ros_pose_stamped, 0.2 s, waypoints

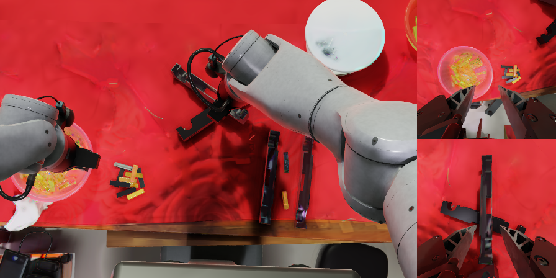R 374 -13 52, 3 16 -99, 80 -59 -7, 42. L 223 275 128, 0 0 -100, -19 -98 0, 44. Camera 98 14 1086, 19 1 -98, 4 -100 0
right_pose: {position: {x: 0.3738, y: -0.0126, z: 0.0522}, orientation: {x: -0.890, y: -0.448, z: -0.050, w: 0.063}}
right_gripper: {position: 0.0421}
left_pose: {position: {x: 0.2235, y: 0.2752, z: 0.1283}, orientation: {x: -0.996, y: 0.093, z: 0.001, w: 0.001}}
left_gripper: {position: 0.0442}

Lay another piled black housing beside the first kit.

right_pose: {position: {x: 0.3715, y: -0.0105, z: 0.0493}, orientation: {x: -0.890, y: -0.450, z: -0.048, w: 0.062}}
right_gripper: {position: 0.0420}
left_pose: {position: {x: 0.2237, y: 0.2752, z: 0.1285}, orientation: {x: -0.996, y: 0.093, z: 0.001, w: 0.001}}
left_gripper: {position: 0.0440}
